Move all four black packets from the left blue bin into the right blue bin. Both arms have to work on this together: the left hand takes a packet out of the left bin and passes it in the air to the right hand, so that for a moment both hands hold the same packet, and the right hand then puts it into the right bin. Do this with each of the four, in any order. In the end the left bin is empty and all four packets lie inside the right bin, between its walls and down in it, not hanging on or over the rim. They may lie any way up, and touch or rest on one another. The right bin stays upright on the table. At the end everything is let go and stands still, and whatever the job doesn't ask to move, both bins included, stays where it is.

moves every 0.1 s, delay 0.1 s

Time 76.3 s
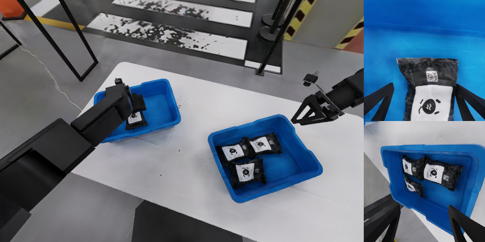C560 R590606317445582482579558523067e643533260 L448641348492597523594500535088e414581276

R499493502 L508505494
R500495501 L504502497
R500497501 L502500499
R499498500
hold
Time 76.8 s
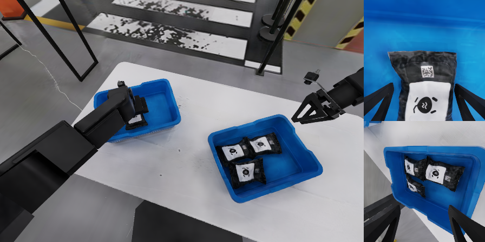C560 R589605317445581483578558523067e643532259 L450643347493597522594499534088e415582275

hold
hold
hold
L500499500500500500460
R499498500 L500499500500500500460
R498498500 L500498500500500500460
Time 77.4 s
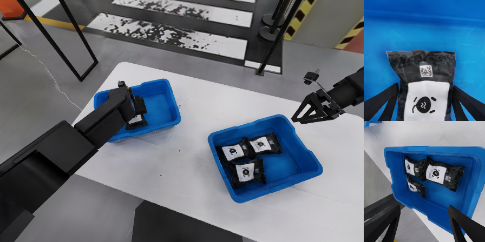C560 R589605317445581483578558523067e643532259 L450643347493597522594499534066e415582275

R498498500 L500498500500500500472
R497498501499500501500 L500498500501500500472
R496498501 L501497500501500500472
R494499502 L503491499501501500490
R492499501 L504484498501502500490
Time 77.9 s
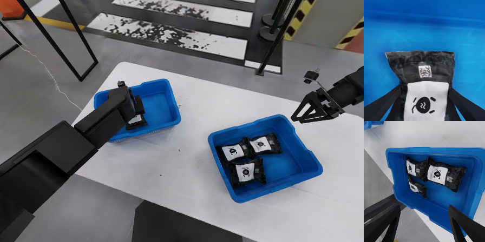C560 R588604318444581483578558522067e643532260 L450643347493597522594499535058e415582275

R489498500500499501500 L506471499502504500490
R486498501e498497508 L506462500504505501490
R482497502500498503500e497498510 L506459500506507501490
R480496502500498503500 L510457502508509500490
R478498501 L516458499509511499490
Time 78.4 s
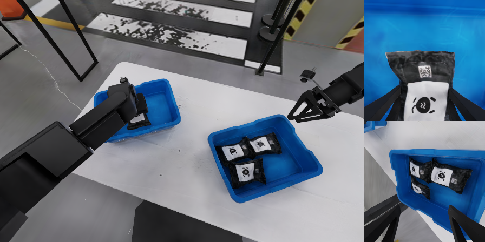C560 R584603318443580483577560522067e642531261 L457633342498598522596496528058e413580275

R484498500 L509471500506507500490
R483496500499497502500 L508472499506508500490e488483508
R481496502499499502500 L511468498508510501490e486481509
R478496502500498503500 L513464496508512500490
R474496501500497504500 L518468495509514498490
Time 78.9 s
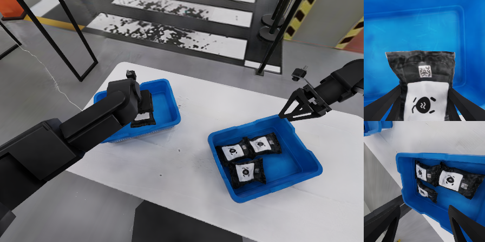C560 R577602318441579482576562521067e641533264 L466621339505595529599491512058e409576277

R472495502499498503500 L519472493510516498490
R469494503499498503500 L518477490510517498490
R468493502500498504500 L517482489510517498490
R470493502500498504500 L515490486508516498490
R471493502499498504500 L514494485507516498490e487493493
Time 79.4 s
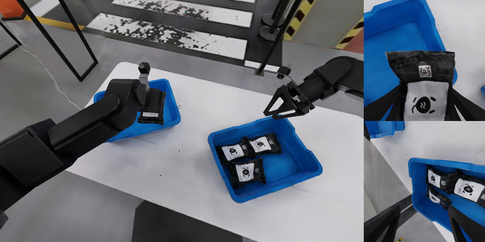C560 R566600319438576480573565521067e638536269 L479610336521589542597486481058e407575276

R470493503500498504500 L513496486507516498490
R469493503500498503500 L511495488508516498490
R470493502500498503500 L512497487507516498490
R469492503500497504500 L512499486507516499490
R470493502499498504500 L513499486507516498490
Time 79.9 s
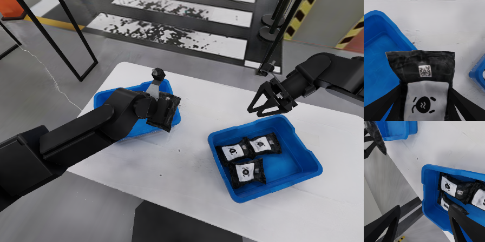C560 R553598320435573478569569521067e634540275 L489609330539580545586486451058e403574273

R470493503500498504500 L512499486506516498490
R470492502500498504500 L511500487506516499490
R470492502500498503500e486515511 L511500489507515499490
R471492502500498503500e485517510 L510500491508515499490
R470492503501499504500 L509500493508515499490
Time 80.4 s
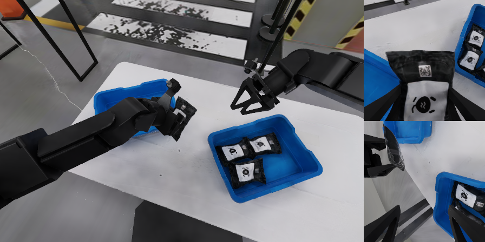C560 R540595322432569476566572521067e628544281 L501608322559571539565488425058e402573273

R471498499499499504500 L507499498509514500490
R471497499499498504500 L508497500509514500490
R471496500499498503500 L509498498509515500490e501494507
R472495502499499503500 L511498497510515499490e503495507
R475505497e484520504 L508498500505507499490
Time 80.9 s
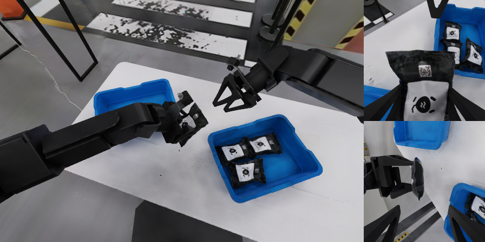C560 R527593322430566474562575522067e622549286 L509608317572563529539497408058e402571275

R480514493e487522499 L507497502
R483518488 L508494501
R489516489 L506495501
R490512491 L503495501
R489511492 L502496501
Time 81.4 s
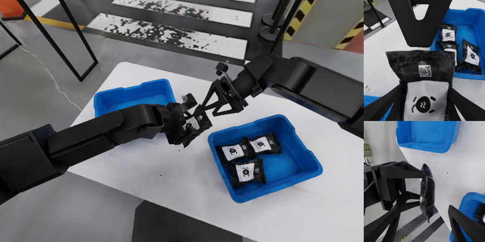C560 R520597321428565475561576522067e617555287 L512608316574562527536499407058e404572276

R489512491 L502496501
R490511491 L503496501
R492510492 L503496501
R492510493 L503496501
R492510493 L502496501
